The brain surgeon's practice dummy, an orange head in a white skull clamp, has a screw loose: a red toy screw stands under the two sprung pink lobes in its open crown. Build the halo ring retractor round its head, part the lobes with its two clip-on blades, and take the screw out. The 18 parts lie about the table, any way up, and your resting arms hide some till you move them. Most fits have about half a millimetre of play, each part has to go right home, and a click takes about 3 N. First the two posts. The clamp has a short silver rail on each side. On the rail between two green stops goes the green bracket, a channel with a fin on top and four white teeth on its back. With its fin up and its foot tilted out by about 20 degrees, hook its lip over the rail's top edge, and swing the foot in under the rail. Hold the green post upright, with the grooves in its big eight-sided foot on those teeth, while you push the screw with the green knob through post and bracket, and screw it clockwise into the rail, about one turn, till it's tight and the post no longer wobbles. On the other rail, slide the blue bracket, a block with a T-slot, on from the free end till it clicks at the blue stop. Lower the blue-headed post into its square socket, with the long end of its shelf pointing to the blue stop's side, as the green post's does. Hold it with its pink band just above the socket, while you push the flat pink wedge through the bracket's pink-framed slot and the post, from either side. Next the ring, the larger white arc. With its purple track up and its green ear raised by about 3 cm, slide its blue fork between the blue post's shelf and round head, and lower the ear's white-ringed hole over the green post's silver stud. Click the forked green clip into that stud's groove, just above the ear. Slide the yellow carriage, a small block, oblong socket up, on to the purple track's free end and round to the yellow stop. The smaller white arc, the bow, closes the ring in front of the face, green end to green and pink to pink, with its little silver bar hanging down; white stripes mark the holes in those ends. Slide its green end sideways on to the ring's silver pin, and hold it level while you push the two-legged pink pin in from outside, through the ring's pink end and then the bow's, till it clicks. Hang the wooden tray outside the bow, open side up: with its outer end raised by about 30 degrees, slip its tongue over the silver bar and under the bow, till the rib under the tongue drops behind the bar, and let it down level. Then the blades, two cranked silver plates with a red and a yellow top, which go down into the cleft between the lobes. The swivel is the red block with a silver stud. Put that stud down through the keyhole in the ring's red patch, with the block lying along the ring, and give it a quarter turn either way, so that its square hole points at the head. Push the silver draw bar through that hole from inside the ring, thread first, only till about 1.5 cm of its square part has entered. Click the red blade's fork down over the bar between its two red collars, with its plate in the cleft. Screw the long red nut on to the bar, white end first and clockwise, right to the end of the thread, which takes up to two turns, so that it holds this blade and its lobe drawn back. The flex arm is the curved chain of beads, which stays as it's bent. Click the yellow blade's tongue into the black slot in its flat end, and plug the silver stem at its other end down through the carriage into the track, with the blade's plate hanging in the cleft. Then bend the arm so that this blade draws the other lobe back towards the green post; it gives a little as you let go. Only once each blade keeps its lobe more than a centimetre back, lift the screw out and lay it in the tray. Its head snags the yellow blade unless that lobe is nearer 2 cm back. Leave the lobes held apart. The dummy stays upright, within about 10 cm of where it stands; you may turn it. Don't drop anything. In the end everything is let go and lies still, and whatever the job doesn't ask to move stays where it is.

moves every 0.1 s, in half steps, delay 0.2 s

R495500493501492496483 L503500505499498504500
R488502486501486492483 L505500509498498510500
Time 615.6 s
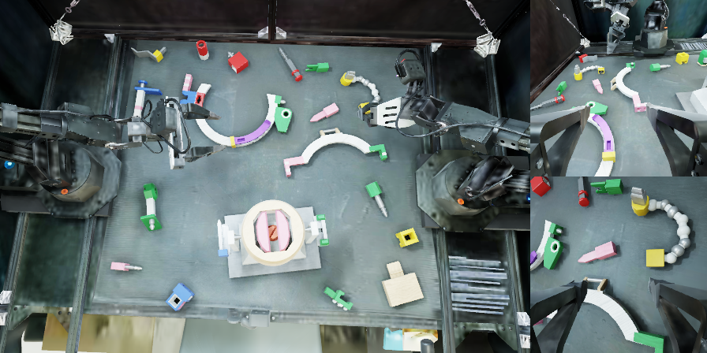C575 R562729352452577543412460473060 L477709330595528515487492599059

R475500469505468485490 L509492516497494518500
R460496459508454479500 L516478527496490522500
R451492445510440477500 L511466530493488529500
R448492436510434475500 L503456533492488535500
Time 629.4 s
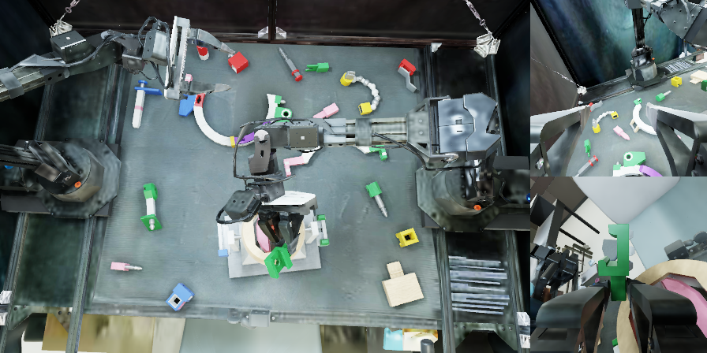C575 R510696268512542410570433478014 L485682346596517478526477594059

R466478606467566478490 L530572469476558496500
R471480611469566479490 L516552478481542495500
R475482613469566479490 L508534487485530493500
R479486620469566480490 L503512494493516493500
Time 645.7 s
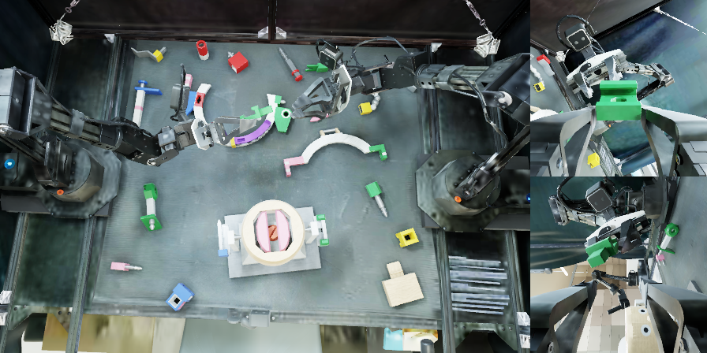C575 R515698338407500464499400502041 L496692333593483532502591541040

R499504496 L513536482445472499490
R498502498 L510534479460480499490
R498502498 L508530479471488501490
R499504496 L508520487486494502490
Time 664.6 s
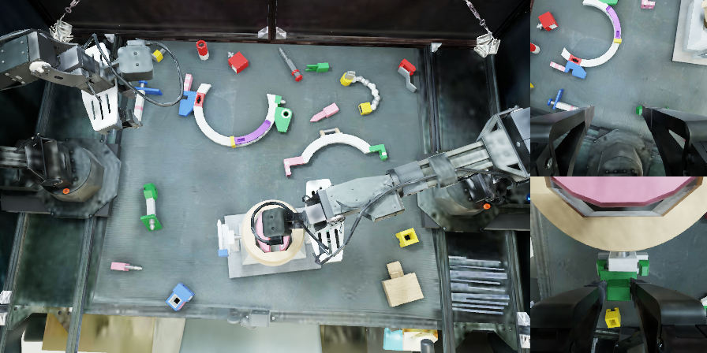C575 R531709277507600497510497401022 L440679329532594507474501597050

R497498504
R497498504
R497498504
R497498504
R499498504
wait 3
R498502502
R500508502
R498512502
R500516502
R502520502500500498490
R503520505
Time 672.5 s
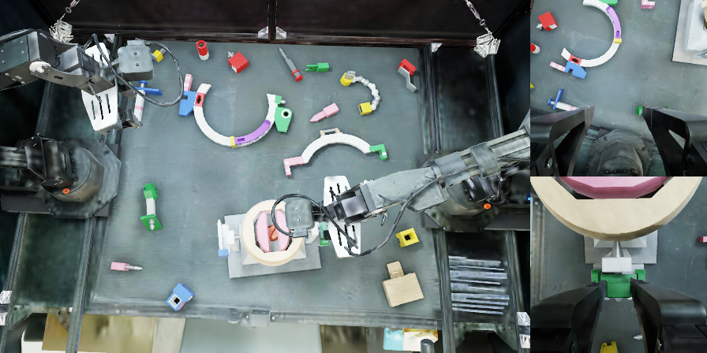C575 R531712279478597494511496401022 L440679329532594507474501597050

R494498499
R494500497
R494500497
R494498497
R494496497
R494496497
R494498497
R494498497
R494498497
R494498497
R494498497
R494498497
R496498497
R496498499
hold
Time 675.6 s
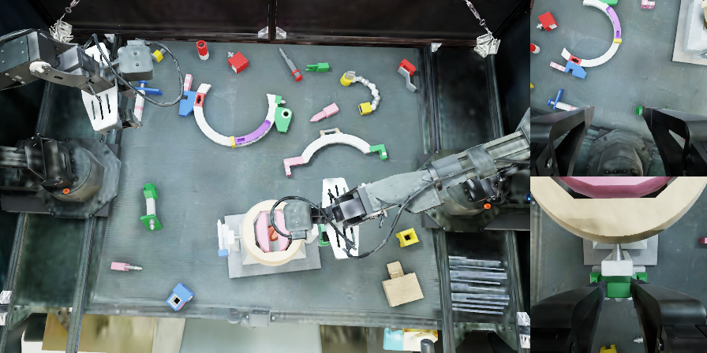C575 R531714278477597494511497401022 L440679329532594507474501597050

R519516505503500492490
R519518505503500492490
R519518505503500492490
R519518505503500492490
R519518505503500492490
R520518503503500492490
R516514503501500494490
R506504501500500498490
R500500500500500500490
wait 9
R500500500
R500500500499500506490
R502500500498500512490
R504500501497500520490
R506500501498500522490
R506498501498500524490
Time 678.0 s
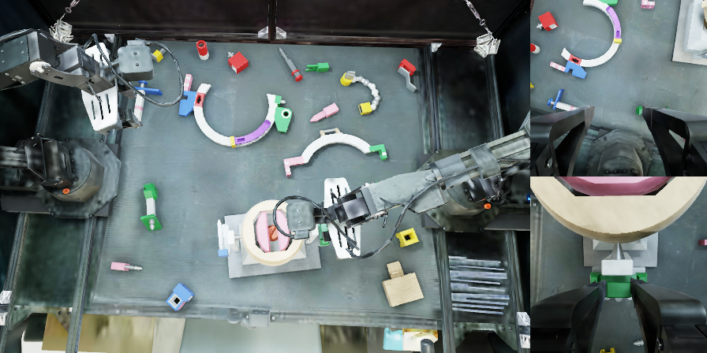C575 R531714278474596494512497401021 L440679329532594507474501597050

R506498501498500524490
R506500501498500524490
R506498501498500524490
R506500501498500524490
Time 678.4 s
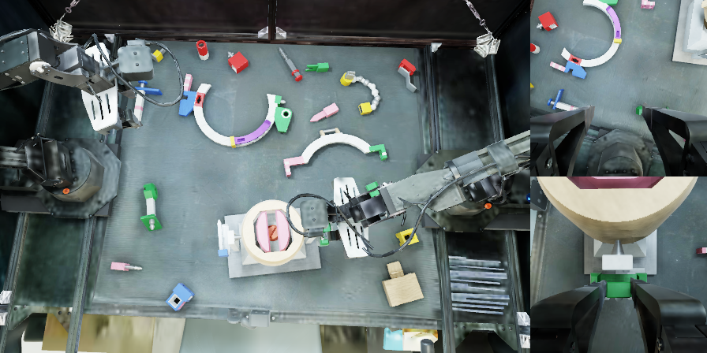C575 R532714279461592492512497401021 L440679329532594507474501597050

R506504501496500522490
R506504503499498520490
R506506503497500518490
R504504503500500510490
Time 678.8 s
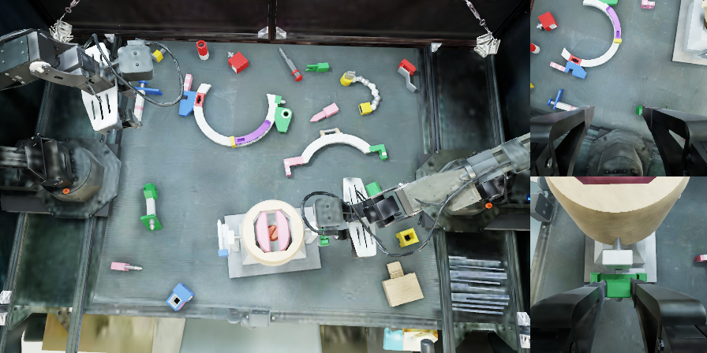C575 R533714279449586491512497401021 L440679329532594507474501597050

R504506501
R504506501
R504506503
R504506503
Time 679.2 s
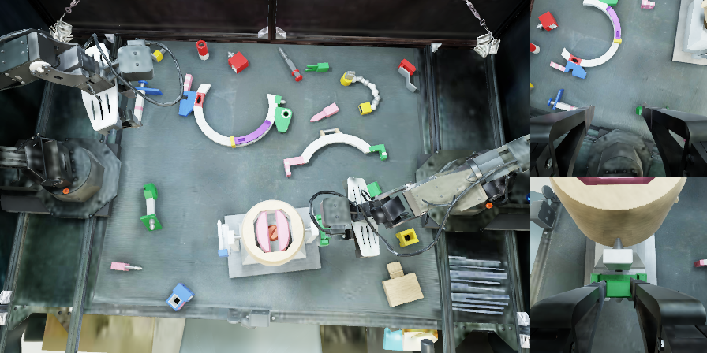C575 R533714279444582491512497401021 L440679329532594507474501597050

R504506503
R500500500
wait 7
R500500500500500500516
R500500500500500500516
R500500500500500500513
hold
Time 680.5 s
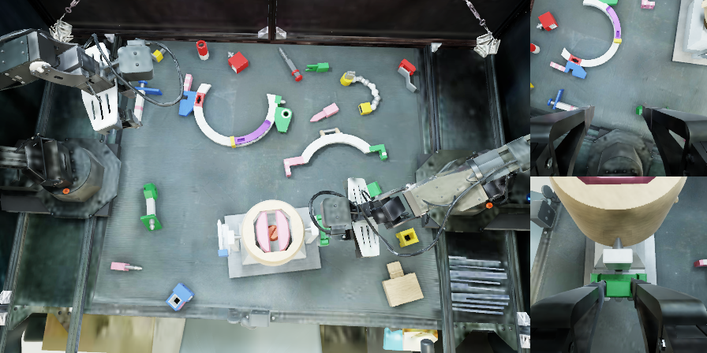C575 R533714279444583491512497401028 L440679329532594507474501597050

hold
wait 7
R502496500
R506492501
R520472503
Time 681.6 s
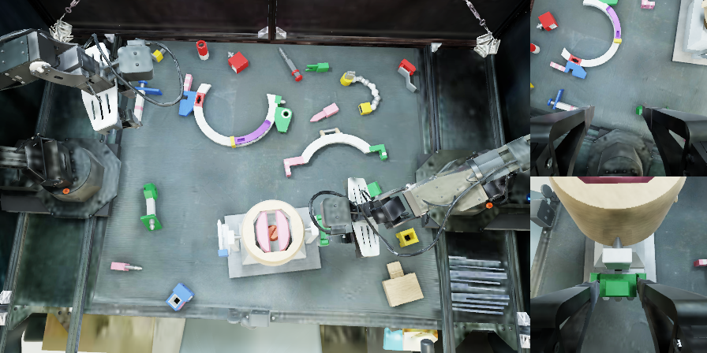C575 R533714279444583491512497401035 L440679329532594507474501597050

R532454505
R533452520495512495465
R531460534490522488465
R519478556481540479478
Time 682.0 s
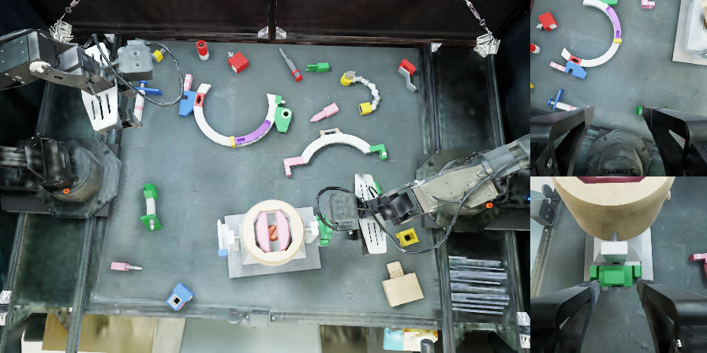C575 R537709280445583492510496401022 L440679329532594507474501597050

R512496575476556472500
R506506574471562471500
R505510566469562470500
R493522552469562468500
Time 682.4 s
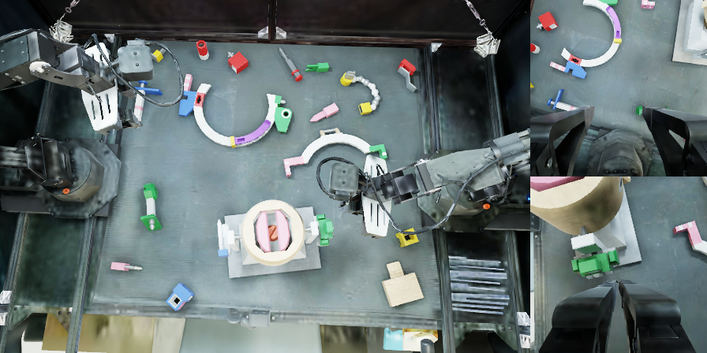C575 R540707291456590495480485403000 L440679329532594507474501597050

R484530544469564466500
R469546529471564467500
R457556523471566467500
R451570516475566465500
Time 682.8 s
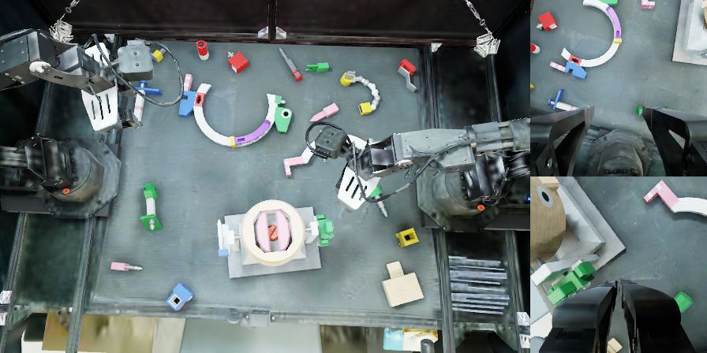C575 R538711298470595493445477420000 L440679329532594507474501597050

R450576518477566466500
R452584518481564466500
R456586521483564467500
R465586516487558469500
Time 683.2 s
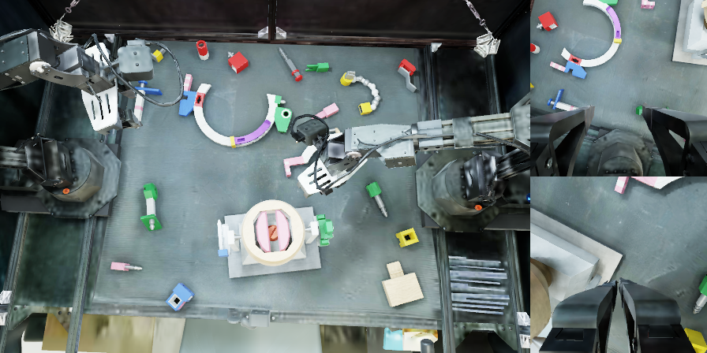C575 R530724301487598488414483453000 L440679329532594507474501597050

R474586512489550472500
R485570504492530485500
R492554499497514493500
R497532495
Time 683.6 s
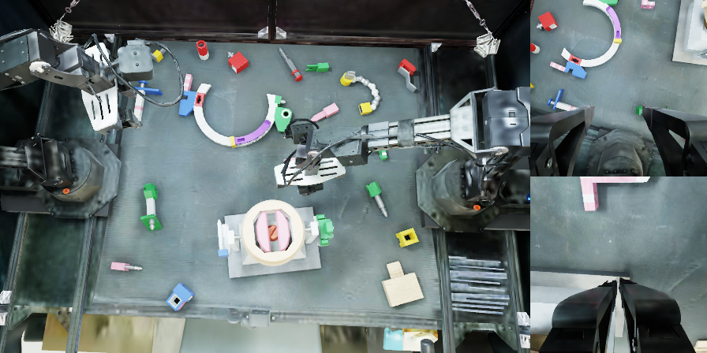C575 R524739303500599483401498485000 L440679329532594507474501597050

R503524494
R507514495
R511508496
R513504494
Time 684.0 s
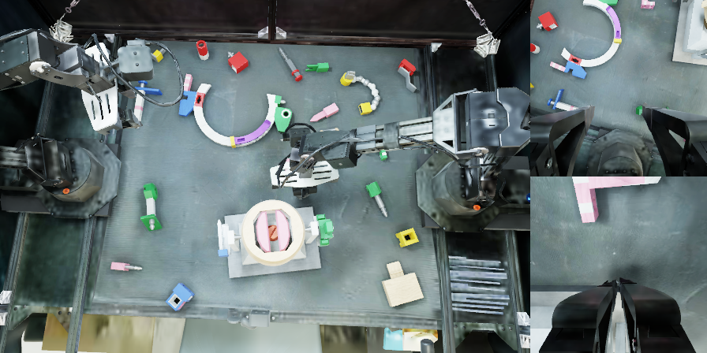C575 R522745303500599483401498489000 L440679329532594507474501597050

R511502496
R511500496
R511500496
R511500496
R511502496
R509500495
R507500495
R509500495
R507500495
R507500495
R509500495
R507500495
R507500495
R507500495
R507500495
R507500495
R507500497
R504498499
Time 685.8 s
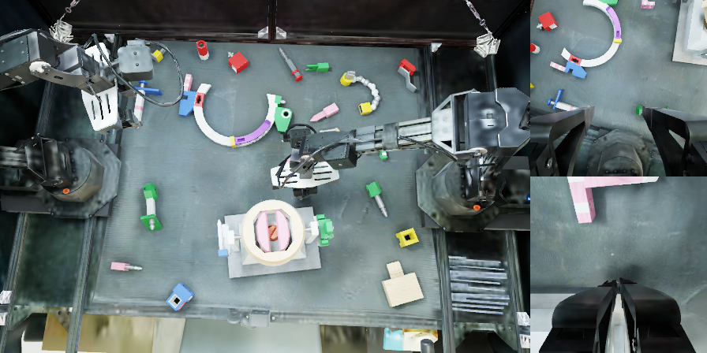C575 R523746302501598483401499490000 L440679329532594507474501597050

hold
hold
hold
hold
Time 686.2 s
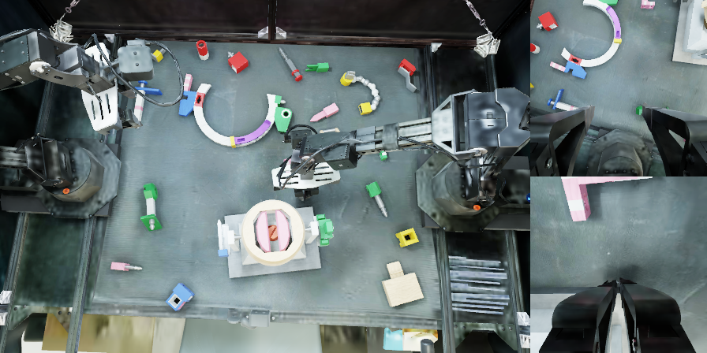C575 R524746302502598482401500489000 L440679329532594507474501597050

R501504494
R501512492
R504518489498500500500
R506522487
R507520485
R505516483
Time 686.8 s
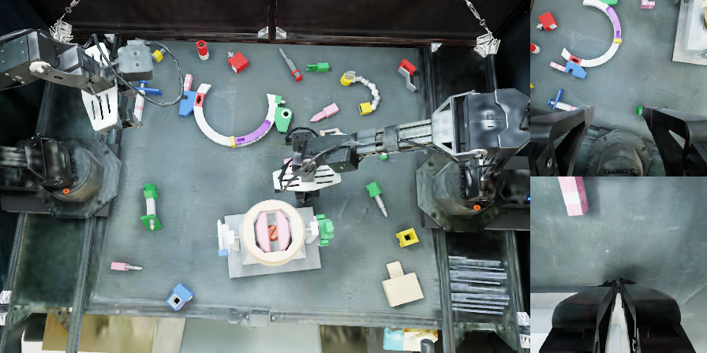C575 R524747301501598482401499490000 L440679329532594507474501597050

R506512479
R504510478
R506508479
R505508470
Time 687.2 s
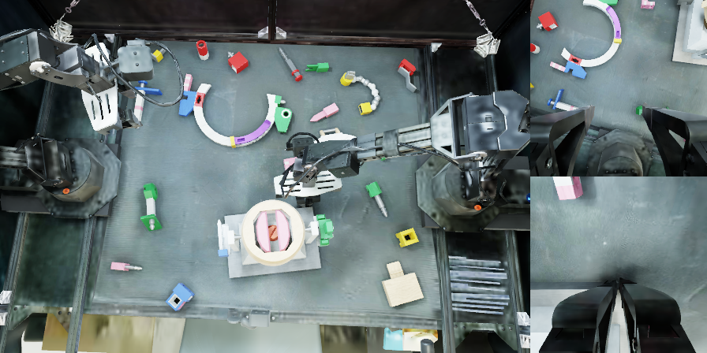C575 R525749298501598482401499490000 L440679329532594507474501597050

R506508465
R507508459
R508508451
R509510445498494498500
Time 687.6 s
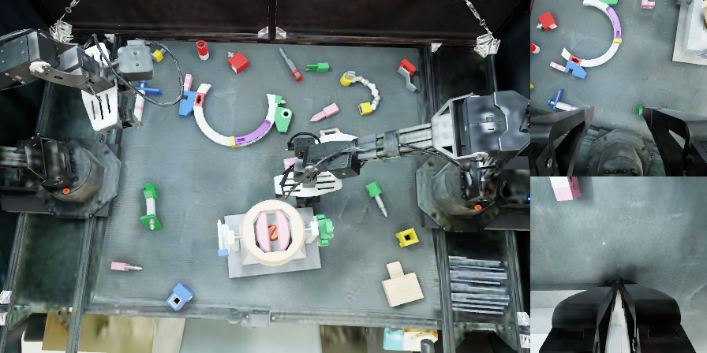C575 R524749298500599483400499492000 L440679329532594507474501597050

R512512441496492497500
R513512437496492497500
R514512440497492495500
R515514438497490495500
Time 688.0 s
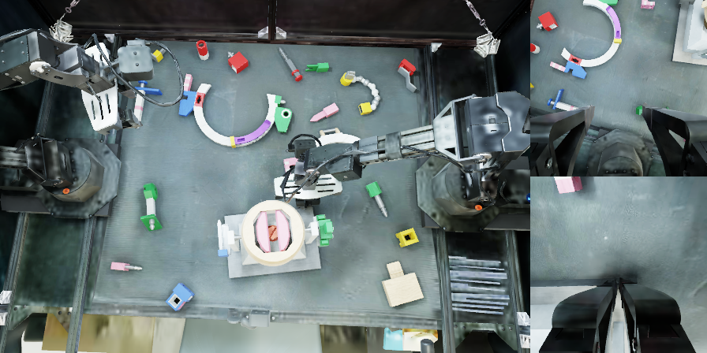C575 R524748297499599484400498494000 L440679329532594507474501597050

R515514434495490495500
R517516438495490495500
R516516444497492495500
R515516460499492494500
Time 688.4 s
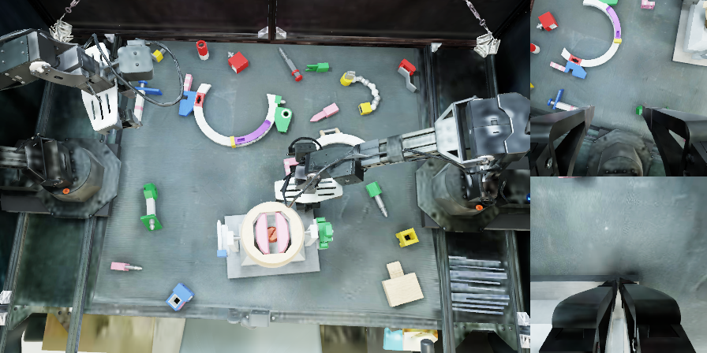C575 R524748294499599483400498493000 L440679329532594507474501597050

R514518480499494494500
R512518480499494496500
R512518480499494496500
R514518480499494494500
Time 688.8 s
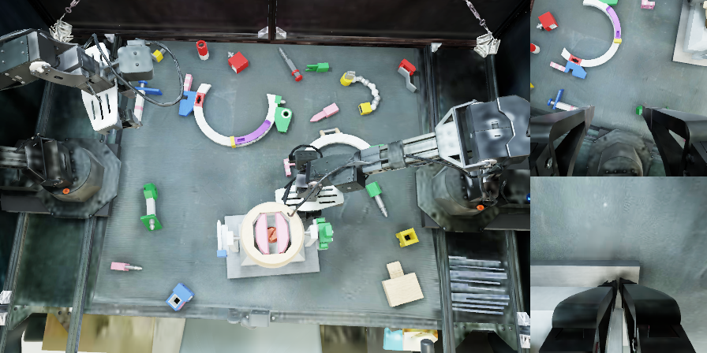C575 R525748290499598482400498492000 L440679329532594507474501597050

R512516480499494496500
R514518480499494494500
R513514484499494496500
R510512490499494496500
R506502501501496496500
R504494513500498498500
R494488521496498499500
R484478532492502501500
R466470535478504498500
R451468528464504498500
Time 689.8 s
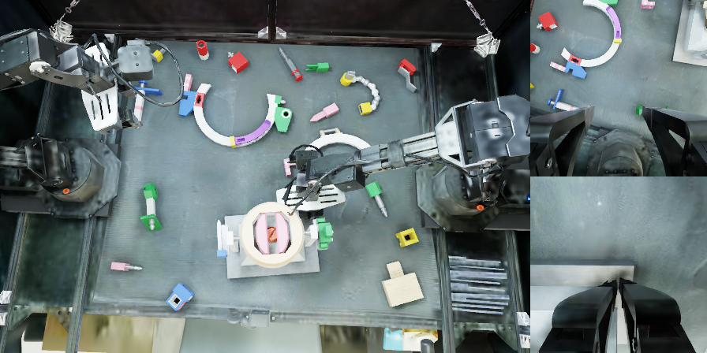C575 R526747291502598481400500491000 L440679329532594507474501597050

R453484514462504496500
R462498500468504497500
R475506492480502501500
R484508489489500502500
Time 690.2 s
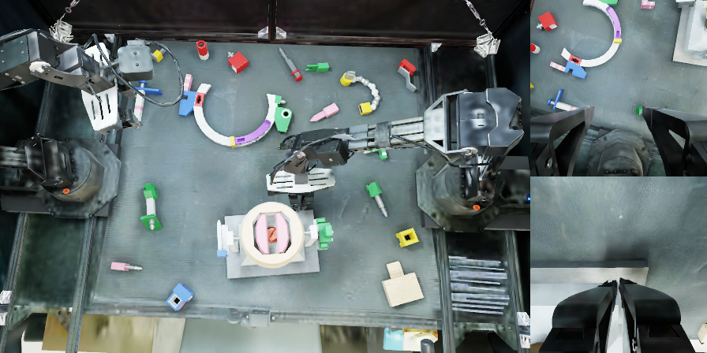C575 R520743294504592461400501493000 L440679329532594507474501597050

R488506498
R489504502
R489502506
R489502506
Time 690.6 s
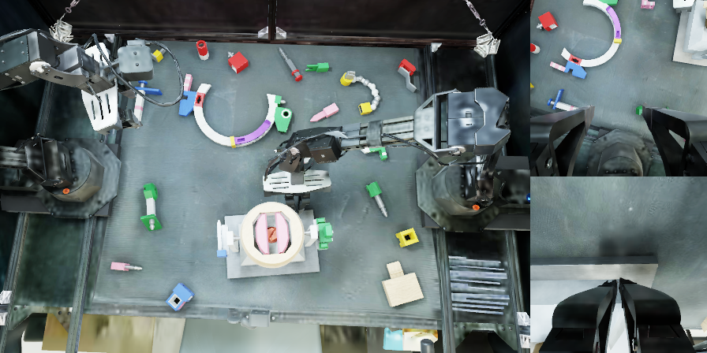C575 R519744292504590457400501493000 L440679329532594507474501597050

R489502506
R489500506
R489500506
R491500505
R491500507
R491500507
R489500506
R489500506
R493502503
R493500503
R493500503
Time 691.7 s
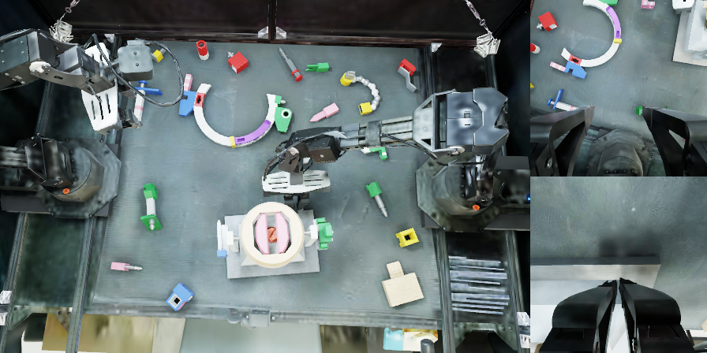C575 R518744292504590457400501493000 L440679329532594507474501597050

R493500505
R493500505
R493500503
R495500503
R497502504
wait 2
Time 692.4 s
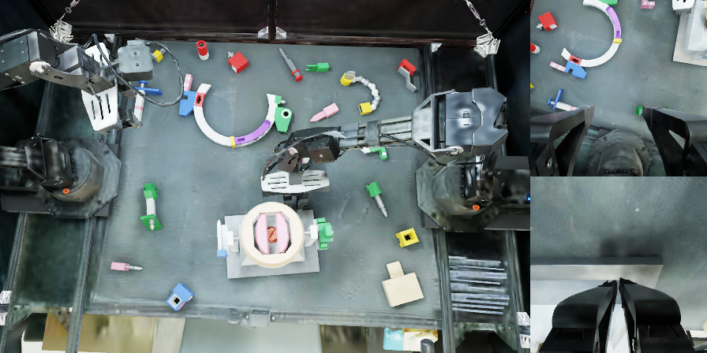C575 R518744292503590457400500492000 L440679329532594507474501597050

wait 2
R499500494
R500500486
R504502478
R505502472
R507500469
R510502467
R512502467
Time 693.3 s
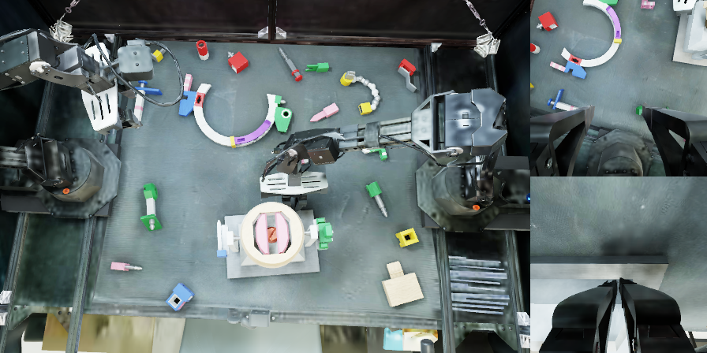C575 R517744290502590457400499493000 L440679329532594507474501597050

R512502466
R513500460
R516498452
R515498446
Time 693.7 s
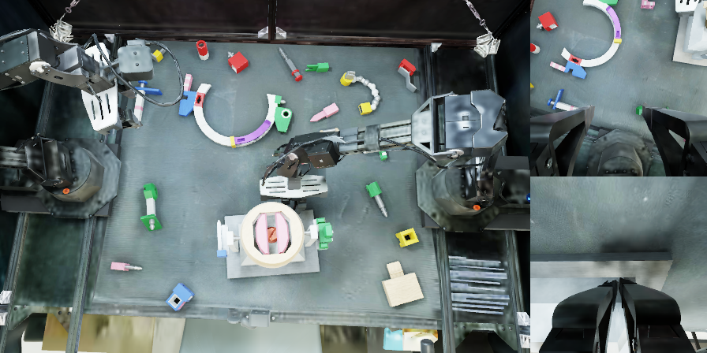C575 R516745289501591458400499495000 L440679329532594507474501597050

R518498442498494498500
R518496440498492498500
R519496434496492497500
R520494428496490497500
